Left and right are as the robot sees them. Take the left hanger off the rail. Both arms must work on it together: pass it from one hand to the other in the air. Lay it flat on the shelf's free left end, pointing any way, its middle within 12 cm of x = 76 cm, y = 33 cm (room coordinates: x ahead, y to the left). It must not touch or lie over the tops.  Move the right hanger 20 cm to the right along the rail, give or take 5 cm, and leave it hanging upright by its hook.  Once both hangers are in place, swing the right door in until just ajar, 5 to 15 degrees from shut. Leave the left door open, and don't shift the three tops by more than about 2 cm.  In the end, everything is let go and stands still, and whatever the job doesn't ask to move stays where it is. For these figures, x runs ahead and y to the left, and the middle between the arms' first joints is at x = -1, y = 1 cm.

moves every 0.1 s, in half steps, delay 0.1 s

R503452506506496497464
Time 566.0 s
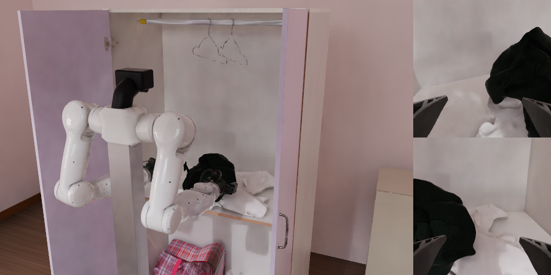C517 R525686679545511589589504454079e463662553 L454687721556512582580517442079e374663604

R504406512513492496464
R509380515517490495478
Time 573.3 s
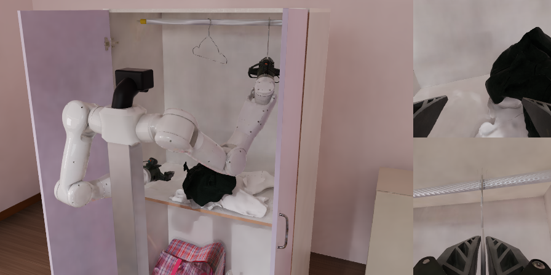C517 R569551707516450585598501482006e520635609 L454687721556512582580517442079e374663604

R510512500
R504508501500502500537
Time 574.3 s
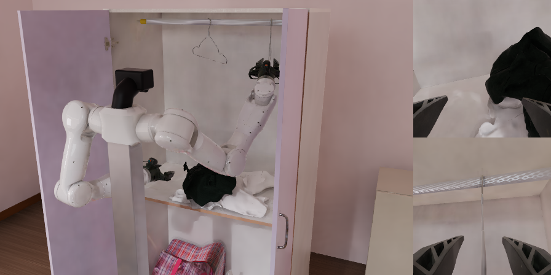C517 R570552707518450585598501480042e520635609 L454687721556512582580517442079e374663604

hold
hold
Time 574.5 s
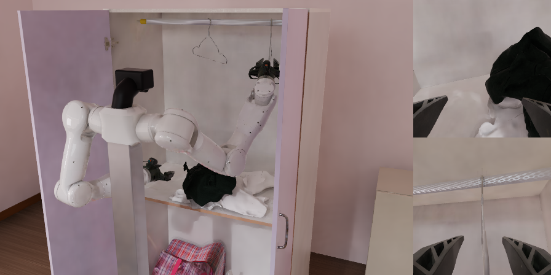C517 R570552707518450585598501480042e520635609 L454687721556512582580517442079e374663604

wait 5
R496516474
R490532449
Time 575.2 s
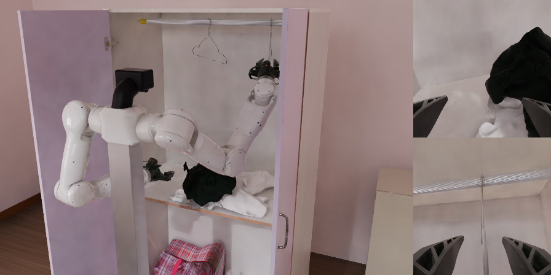C517 R570552705518450585598502480042e519637607 L454687721556512582580517442079e374663604

R480550430
R471560424
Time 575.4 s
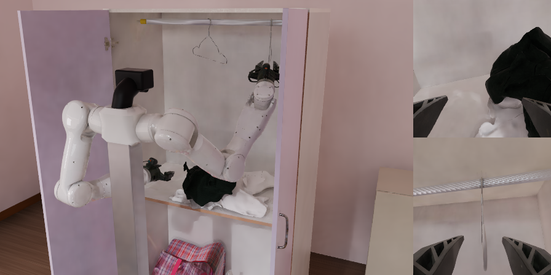C517 R569555700519450584598502480042e518641604 L454687721556512582580517442079e374663604

R446546479498492498500
R423530535498484498500
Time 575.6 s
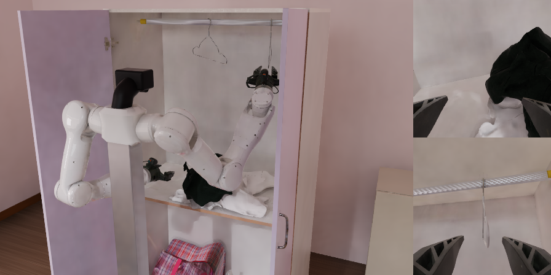C517 R564561693517450585598501481042e515647599 L454687721556512582580517442079e374663604

R410512566500480498500
R414504567500482498500
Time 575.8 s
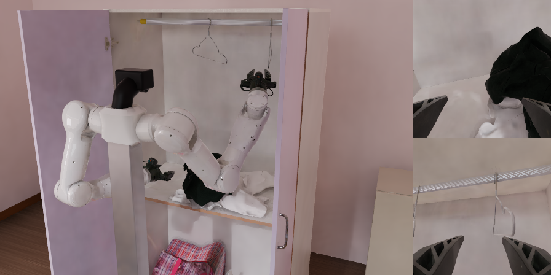C517 R555563700511450586599501488042e512648600 L454687721556512582580517442079e374663604

R416500569500484498500
R416498569500484500500
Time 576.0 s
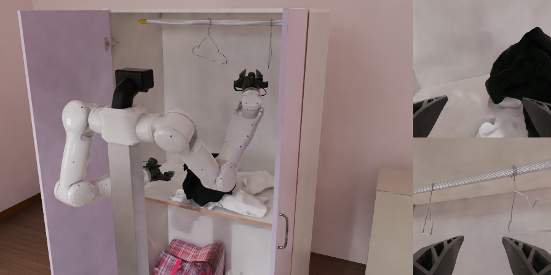C517 R548563705507451587600500492042e511648603 L454687721556512582580517442079e374663604

R418498568500484500500
R418496566502484498500
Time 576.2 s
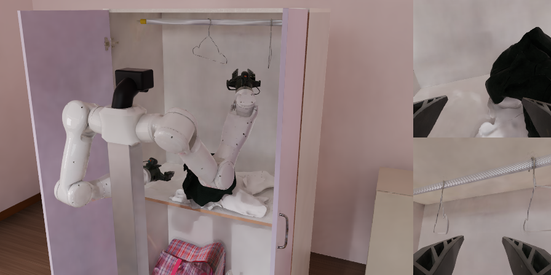C517 R540564712502451587600501498042e509647606 L454687721556512582580517442079e374663604

R429496558502486498500
R438498551500486500500
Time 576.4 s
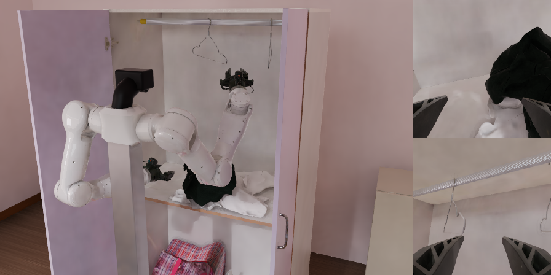C517 R533564718497451587600500503042e507646609 L454687721556512582580517442079e374663604

R457496535500490500500
R471494523
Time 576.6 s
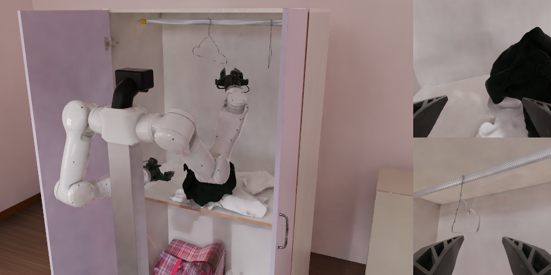C517 R527564723494451587600501508042e505645612 L454687721556512582580517442079e374663604

R488494510
R494496503
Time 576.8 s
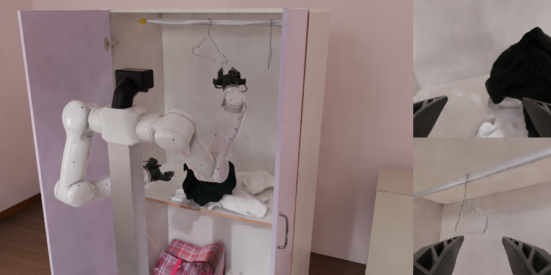C517 R525564725493451587600501509042e505644613 L454687721556512582580517442079e374663604

hold
hold
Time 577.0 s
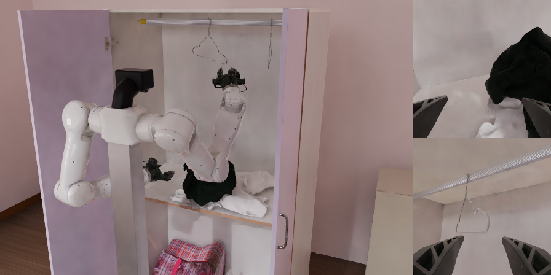C517 R525564725492451587600501509042e505643614 L454687721556512582580517442079e374663604

R502486522500486498500
R505474542500472500500
R511462553500468500500
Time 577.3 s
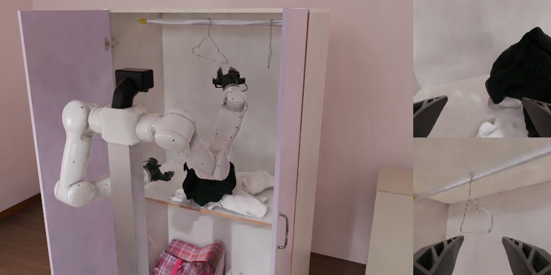C517 R524563729483451586598501520042e508639617 L454687721556512582580517442079e374663604

R509458551502470500500
R506466534502482500500
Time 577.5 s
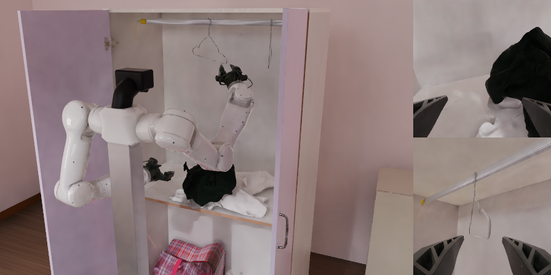C517 R524561733476451584596501528042e510633620 L454687721556512582580517442079e374663604

R498472525500490500500
R490476524500490500500
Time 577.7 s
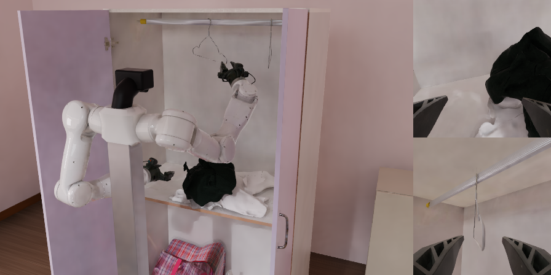C517 R525558737471451582594501534042e512626623 L454687721556512582580517442079e374663604

R488478524502490500500
R489480520502492500500
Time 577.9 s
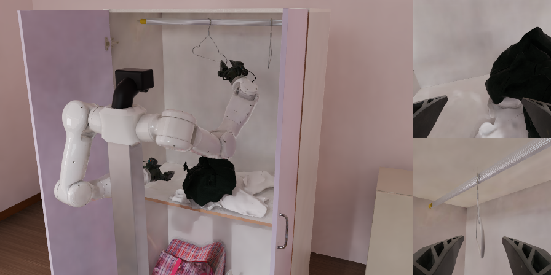C517 R524556739469451581593501537042e512623625 L454687721556512582580517442079e374663604

R490484516
R492484512500496500500
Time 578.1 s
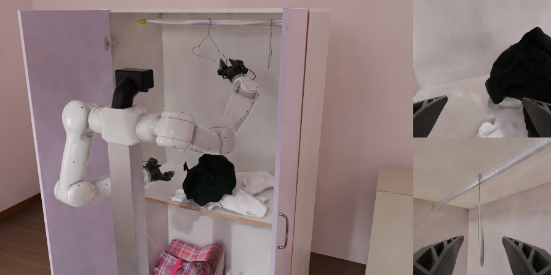C517 R523555741467451581592501539042e512620626 L454687721556512582580517442079e374663604

R492486512500494500500
R492488512
